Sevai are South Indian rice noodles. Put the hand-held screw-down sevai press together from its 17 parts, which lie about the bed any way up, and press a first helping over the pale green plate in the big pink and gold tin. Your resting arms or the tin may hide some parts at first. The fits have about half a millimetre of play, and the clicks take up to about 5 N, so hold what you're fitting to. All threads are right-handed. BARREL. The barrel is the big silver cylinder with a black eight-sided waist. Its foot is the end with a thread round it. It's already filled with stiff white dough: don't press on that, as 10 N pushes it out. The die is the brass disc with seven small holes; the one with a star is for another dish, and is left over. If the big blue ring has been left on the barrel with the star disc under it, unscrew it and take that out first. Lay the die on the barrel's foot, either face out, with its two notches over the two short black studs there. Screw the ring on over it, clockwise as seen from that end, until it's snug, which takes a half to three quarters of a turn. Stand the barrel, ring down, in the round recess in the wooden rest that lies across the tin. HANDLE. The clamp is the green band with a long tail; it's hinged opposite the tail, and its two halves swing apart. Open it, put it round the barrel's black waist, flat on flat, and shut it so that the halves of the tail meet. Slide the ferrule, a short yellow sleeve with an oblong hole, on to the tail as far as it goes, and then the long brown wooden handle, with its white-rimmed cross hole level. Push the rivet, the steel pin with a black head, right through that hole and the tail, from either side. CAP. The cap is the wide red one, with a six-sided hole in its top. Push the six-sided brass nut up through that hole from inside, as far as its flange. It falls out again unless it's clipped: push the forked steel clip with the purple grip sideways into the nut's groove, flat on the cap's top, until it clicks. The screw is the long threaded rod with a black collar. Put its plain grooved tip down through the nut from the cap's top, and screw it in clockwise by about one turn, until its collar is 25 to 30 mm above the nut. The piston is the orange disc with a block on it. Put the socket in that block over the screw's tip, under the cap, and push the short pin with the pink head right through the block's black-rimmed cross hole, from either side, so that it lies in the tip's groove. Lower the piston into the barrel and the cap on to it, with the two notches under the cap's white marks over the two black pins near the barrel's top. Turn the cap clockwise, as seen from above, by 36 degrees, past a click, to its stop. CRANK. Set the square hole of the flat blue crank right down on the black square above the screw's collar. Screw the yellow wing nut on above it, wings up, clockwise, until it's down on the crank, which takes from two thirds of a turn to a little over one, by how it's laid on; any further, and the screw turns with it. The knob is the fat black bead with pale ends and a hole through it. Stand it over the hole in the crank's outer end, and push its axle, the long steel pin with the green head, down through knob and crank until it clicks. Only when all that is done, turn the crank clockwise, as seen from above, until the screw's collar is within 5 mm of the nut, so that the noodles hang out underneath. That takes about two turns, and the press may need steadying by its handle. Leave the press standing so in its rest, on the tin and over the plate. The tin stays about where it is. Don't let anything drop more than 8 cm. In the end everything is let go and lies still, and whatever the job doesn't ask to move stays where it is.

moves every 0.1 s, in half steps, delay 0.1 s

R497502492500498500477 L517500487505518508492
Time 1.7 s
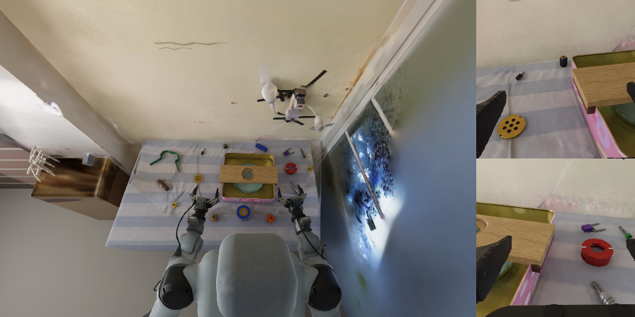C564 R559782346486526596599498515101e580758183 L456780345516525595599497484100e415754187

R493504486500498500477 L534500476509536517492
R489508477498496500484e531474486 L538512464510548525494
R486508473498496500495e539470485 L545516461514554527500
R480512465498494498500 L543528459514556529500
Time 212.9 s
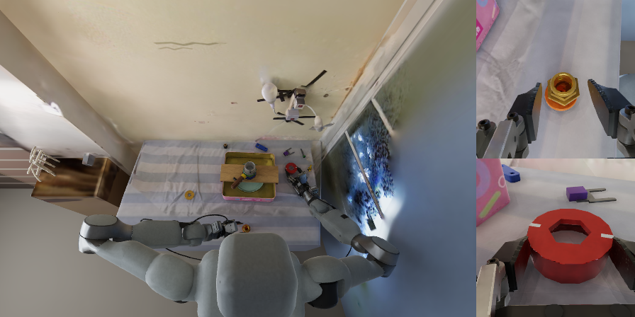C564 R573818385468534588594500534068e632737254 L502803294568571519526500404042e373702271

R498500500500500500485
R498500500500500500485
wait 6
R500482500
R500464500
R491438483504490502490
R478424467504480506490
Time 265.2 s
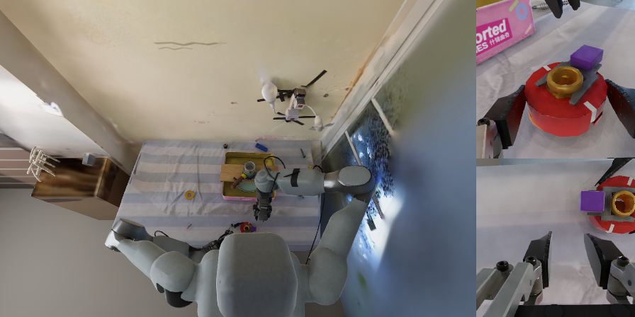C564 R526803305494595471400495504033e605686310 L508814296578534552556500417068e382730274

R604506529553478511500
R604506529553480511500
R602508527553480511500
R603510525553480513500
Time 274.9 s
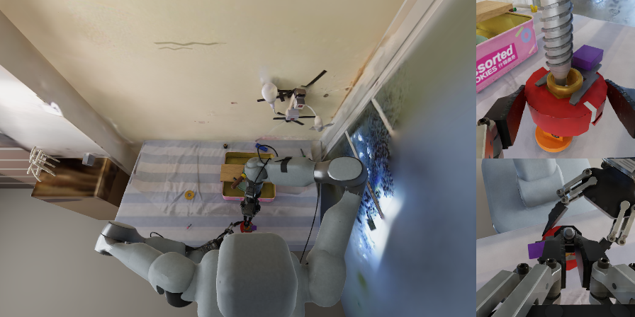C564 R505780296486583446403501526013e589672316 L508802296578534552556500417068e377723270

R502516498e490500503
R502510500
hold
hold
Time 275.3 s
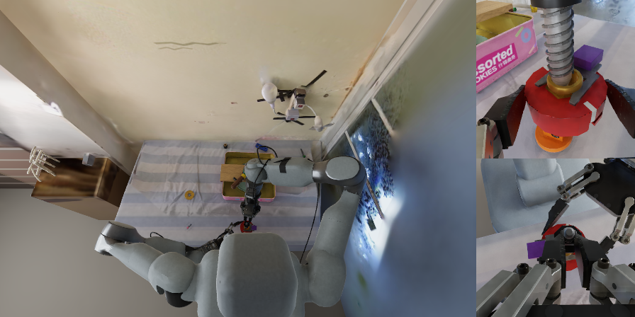C564 R506782295486583446403501526013e588672317 L508802296578534552556500417068e377723270

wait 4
R502500498
R502502498
R502504498
R502504496
R502504498
R500504498
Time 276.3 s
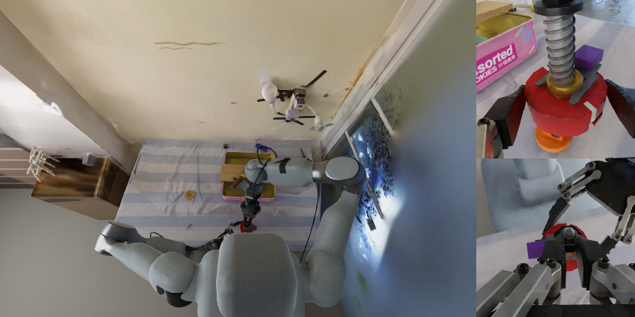C564 R506783295486583446403501526013e588673317 L508802296578534552556500417068e377723270

R500506498
R500506498
R500508500
R500510500
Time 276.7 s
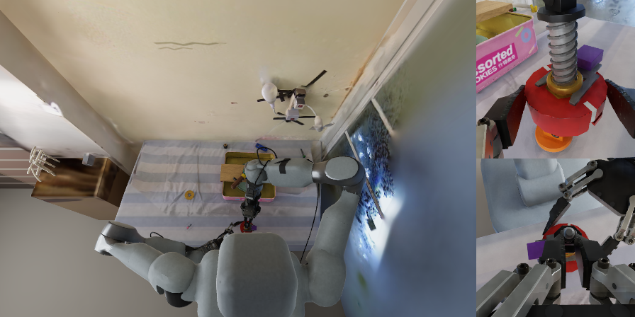C564 R506784295486583445403501526013e588673317 L508803296578534552556500417068e377723270

R500508500
R500506498
R498508500
R498508498
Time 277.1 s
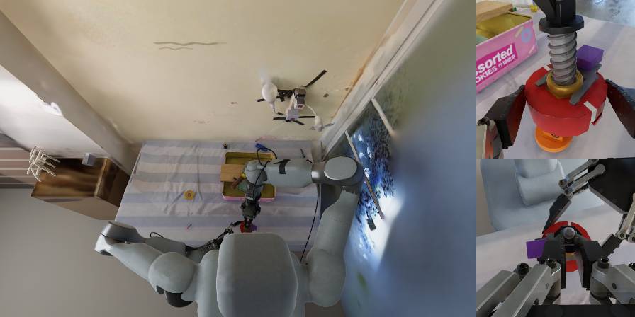C564 R506786295486583445403501526013e587674317 L508803296578534552556500417068e377723270

R500506498
R500500500
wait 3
R500500500500520500490
R500502500500542500490
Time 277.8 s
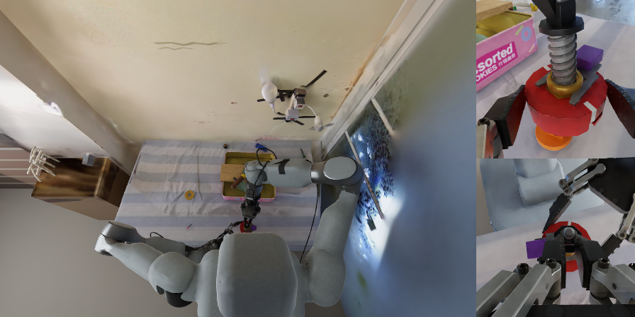C564 R506786295485583446404501528013e589675317 L508803296578535552556500417068e377723270

R502502498500556500490
R502502498500562500490
R504500496500564500490 L502496498
R504500496500564500490 L502496498
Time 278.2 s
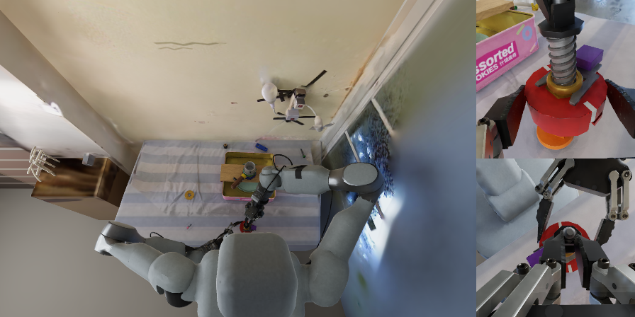C564 R505787295462582458428501569013e605675308 L507803296578535553556500417068e377723270

R504500496500562500490 L502496498
R502500494502562500490 L502496498
R502502494502562500490 L502498498
R502500494500562500490 L502498498
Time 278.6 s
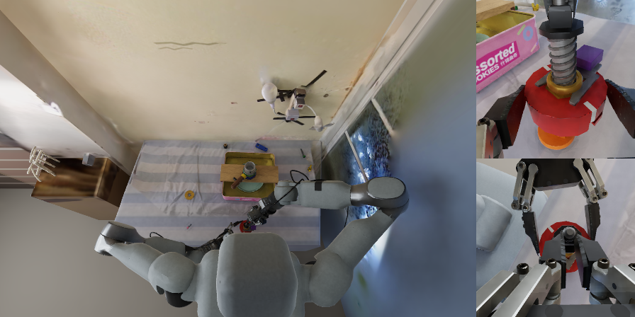C564 R505787295447583481467501594013e621678295 L507803297578535553556500417068e377723270

R502502494500564500490e558542436 L502498496
R502502494500564500490e548544445 L502498496
R503502492500556500490 L502498496
R503502492500548500490 L502498496
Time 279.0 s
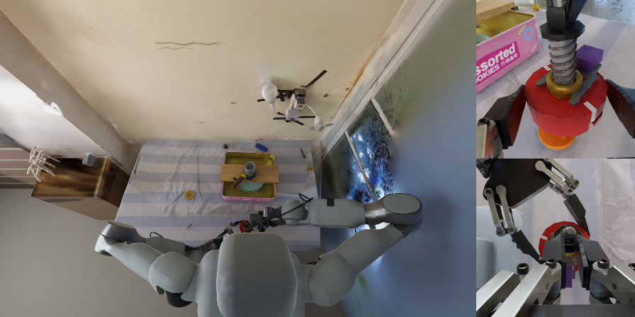C564 R505787295443582503508501600013e630684286 L507803297578535553556500417068e377723270

R503500492500526500490 L502498496
R503500492500506500490e498498502 L502498496
Re496492506
hold
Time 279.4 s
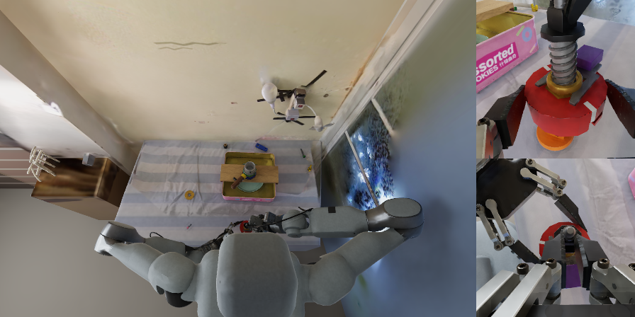C564 R505787295444582513524501597013e632688283 L507803296578535552556500417068e377723270

hold
hold
R502502498500500498514
R502502500500500498514
R502502500500500498511
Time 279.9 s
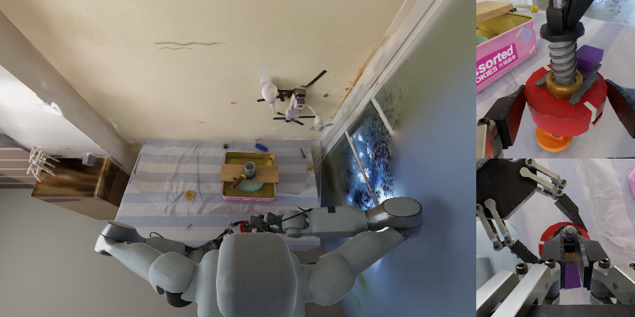C564 R505787295445582513524501597022e632687284 L508802296578534552556500417068e377723270

R502502500 L498504502
R504504500 L498504502
R504504498 L498504502
R504502498 L498504502
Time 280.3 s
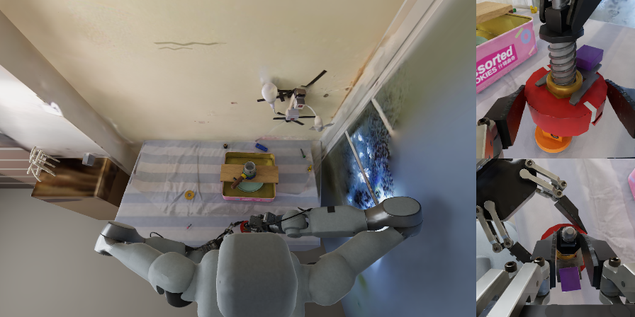C564 R505787295445582513524501597025e630686285 L508802296578534552556500417068e377723270

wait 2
R502500500499478490500
R504500498497454482500
R503496508502434472500
R503494512504420466500e365372599
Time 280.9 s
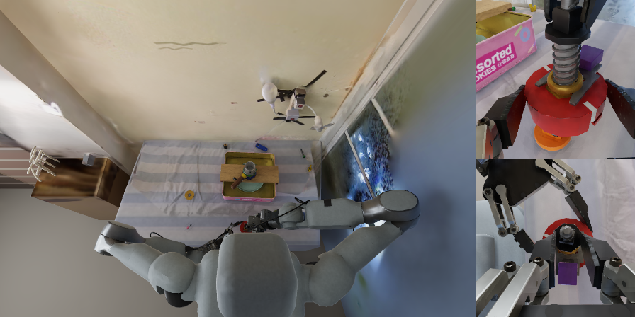C564 R506787293454589497494501600026e620677293 L508803296578535552555500417068e377723270

R501492514512412465500e329358595
R505494518520406465500
R501492516526404468500
R493490514528406472500
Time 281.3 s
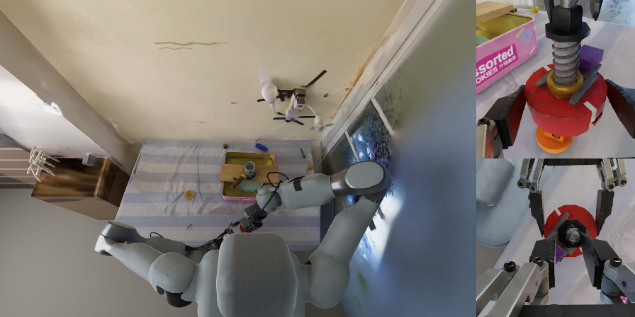C564 R508786295486598487432500574026e590655308 L508802296578534552556500417068e377723270

R490490505529404482500
R492490503529402488500
R499492492514398493500e460490501
R499492488502394498500e503518512
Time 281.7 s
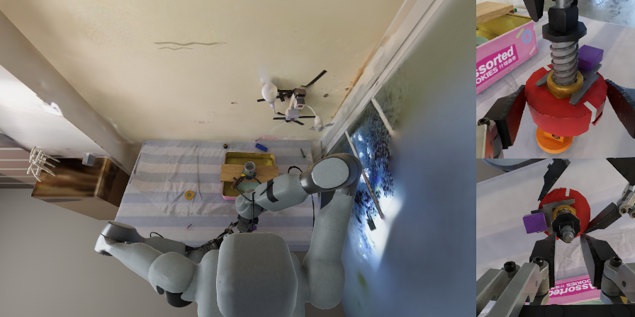C564 R506785297501600502400500508026e568645309 L508802296578534552556500417068e377723270

R495496488496398502500
R499496490498398500500
R501496492500398500500e521532517
R500496494500398500500e534550524
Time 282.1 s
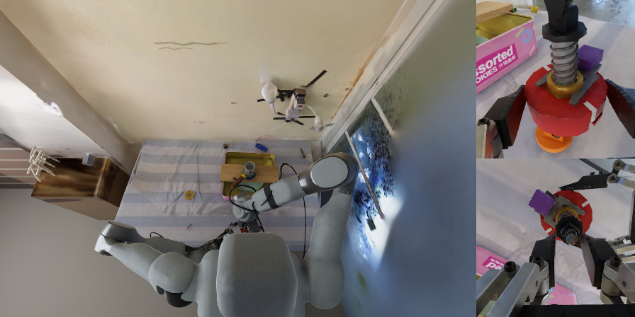C564 R506784297500600502423501437026e569648311 L508802296578534552556500417068e377723270

R497500490498398500500
R499500490498398500500
R501500490498398500500
R501500490498400500500e431404453
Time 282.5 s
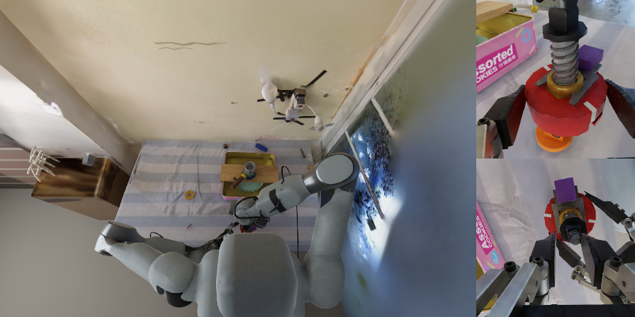C564 R503784295496600499484499401026e572652313 L508802296578534552556500417068e377723270

R516496501502388494500e435412454
R520496503503382492500e453434459
R520498501503378492500e456446463
R520498501503376492500e464454466
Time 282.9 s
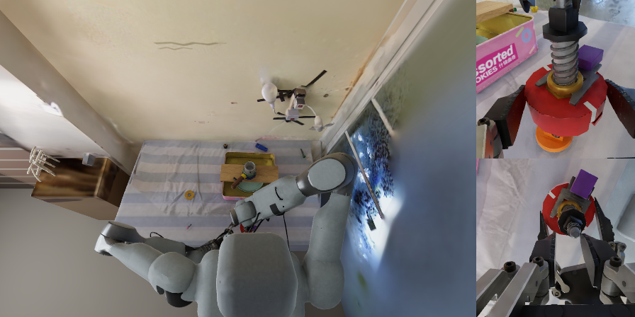C564 R502784295496600499550501413026e564641307 L508802296578534552556500417068e377723270

R522498501503394492500e479470477
R518498503504418494500
R510500501502464498500
R506500498500492498500e504502500
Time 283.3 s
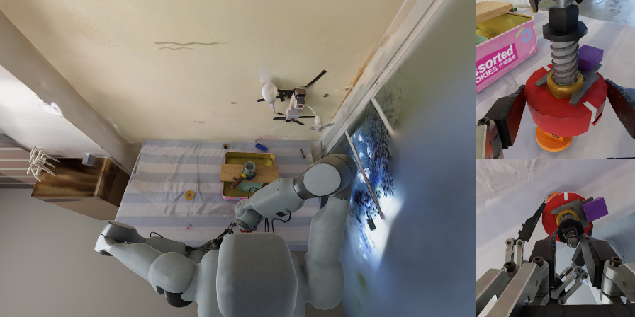C564 R505784295499600499588500453026e560637303 L508802296578534552556500417068e377723270

Re506504504
hold
hold
hold
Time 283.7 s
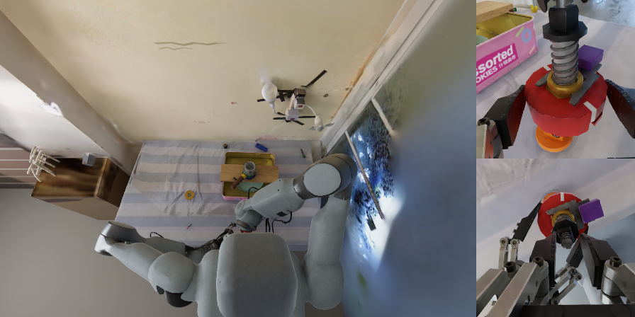C564 R506784294500600499589499454026e560637303 L508802296578534552556500417068e377723270

R498498502502500500474
R498500500500500500474
R498500500500500502484
R500500498500500500488
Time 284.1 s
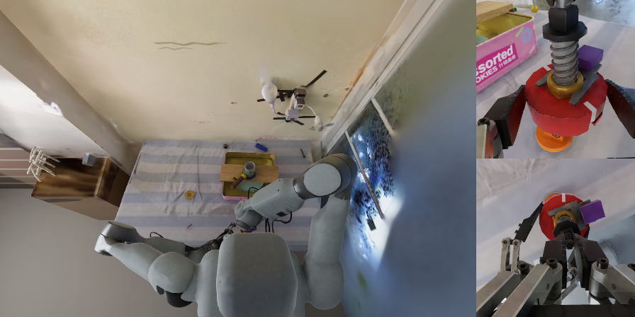C564 R506784295500600499588499453012e560637304 L508802296578534552556500417068e377723270

R500500498500500500488
R500500498500500500488
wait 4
R500500500500524500490
R500500500500548500490
R498502500500570500490e536542530
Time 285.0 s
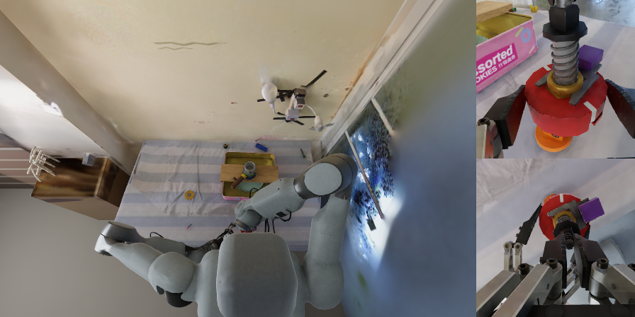C564 R506784295500600500579500439012e562639305 L508802296578534552556500417068e377723270

R498502500500586502490e536548532
R496502498500592502490
R498502500500596500490
R498502502500600500490e469476486
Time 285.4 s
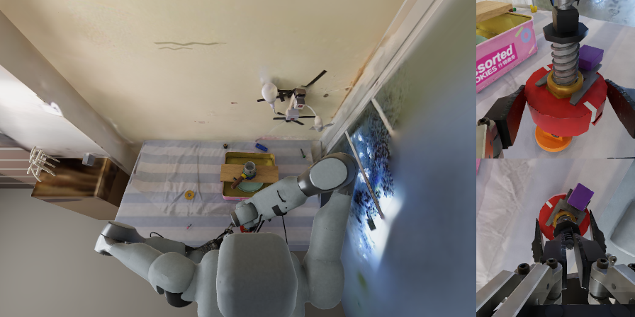C564 R506784294500600500526500403012e565643308 L508802296578534552556500417068e377723270

R498502502500608500490e463470480
R502502504500612498490e473476484
R504502504500612498490
R504502504500612498490
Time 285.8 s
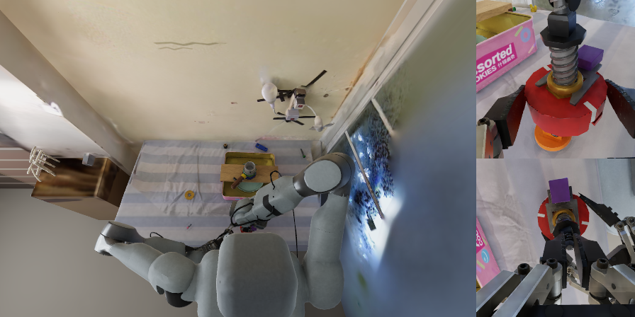C564 R505785294499600499455499411012e562641307 L508803296578534552555500417068e377723270

R502502502502606498490e521522515
R502502502502598498490e548548533
R498504496498598502490
R498504498498598502490
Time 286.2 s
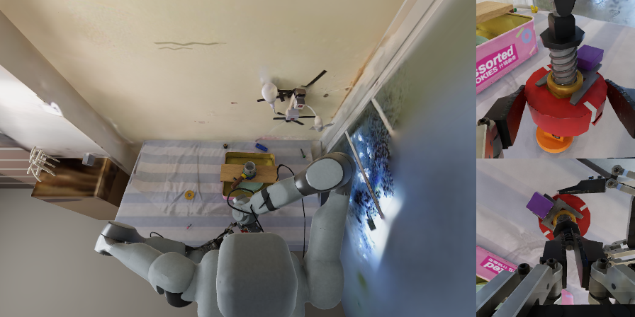C564 R505785295500600502409500459012e565644309 L508802296578534552556500417068e377723270

R500502500498598500490e552556527
R500502500498596500490e560570532
R496504498498598502490
R498504500500582502490
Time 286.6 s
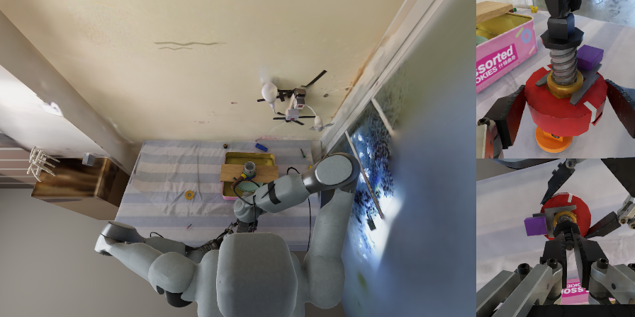C564 R506785295500600501405500532012e573653313 L508802296578534552556500417068e377723270

R498502498500564502490
R498502498498576500490e467448480
R498502500498592500490e428398459
R507502514504608496490e421394451
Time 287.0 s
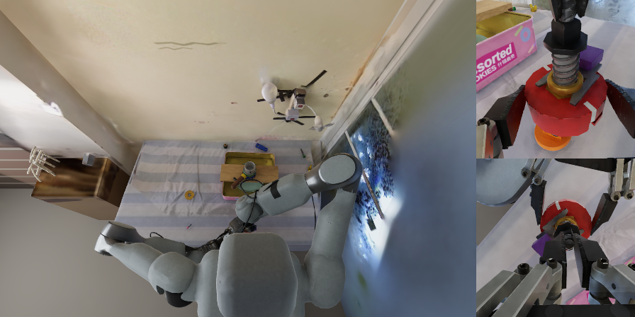C564 R504786293499600499440501580012e574653313 L508803296578534552555500417068e377723270

R511502519504620496490e446426462
R513502517504626496490e464452472
R513502513502630494490e473466480
R515502511502616494490e481478487
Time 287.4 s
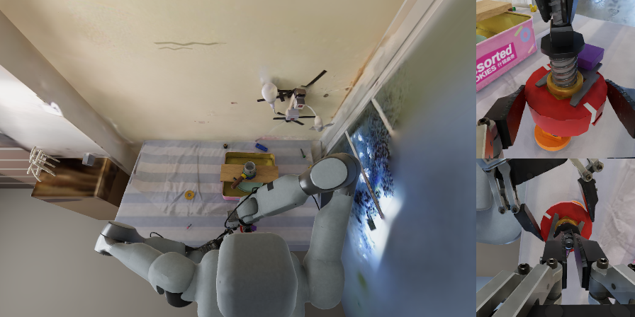C564 R504786294498600499499501600012e567643308 L508803296578534552555500417068e377723270

R516502507502600494490e490490493
R514502505500558494490
R512502501500514496490
R506502500
